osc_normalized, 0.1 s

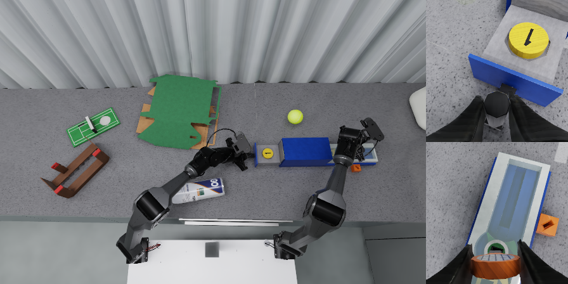R 351 -567 129, 18 -49 -86, -95 -31 -2, 36. L 357 -157 64, 31 -67 -67, -91 -41 -1, 20. Camera -1 -4 1056, 38 -1 -92, -3 -100 0

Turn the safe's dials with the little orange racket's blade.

[-0.004, 0.002, -0.003, -0.001, -0.012, -0.033, 1.00, 0.000, 0.000, 0.000, 0.000, 0.000, 0.000, 1.00]
